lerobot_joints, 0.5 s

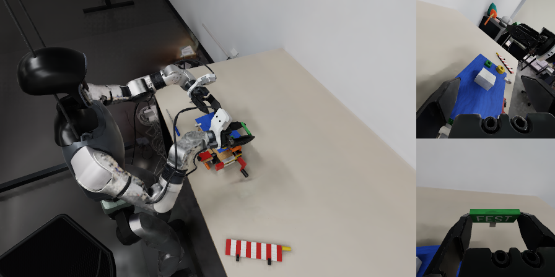R joints -38 -20 9 -18 35 53 -36, 429 -129 217, 99 -6 -8, -5 -99 11, 55. L joints -62 31 -14 44 -34 50 -65, 397 41 171, 28 -92 -27, -77 -38 51, 82. Camera 117 -545 792, 26 58 -77, 92 -40 0
{"right_j1.pos": -37.9, "right_j2.pos": -20.1, "right_j3.pos": 8.9, "right_j4.pos": -17.9, "right_j5.pos": 35.2, "right_j6.pos": 53.0, "right_j7.pos": -35.7, "right_grip.pos": 67, "left_j1.pos": -62.1, "left_j2.pos": 30.6, "left_j3.pos": -14.5, "left_j4.pos": 43.9, "left_j5.pos": -34.2, "left_j6.pos": 50.0, "left_j7.pos": -65.0, "left_grip.pos": 100}

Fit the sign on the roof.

{"right_j1.pos": -48.7, "right_j2.pos": -9.8, "right_j3.pos": -1.4, "right_j4.pos": -10.9, "right_j5.pos": 50.3, "right_j6.pos": 76.1, "right_j7.pos": -45.3, "right_grip.pos": 19, "left_j1.pos": -62.4, "left_j2.pos": 30.6, "left_j3.pos": -14.3, "left_j4.pos": 44.2, "left_j5.pos": -34.2, "left_j6.pos": 49.9, "left_j7.pos": -65.0, "left_grip.pos": 100}
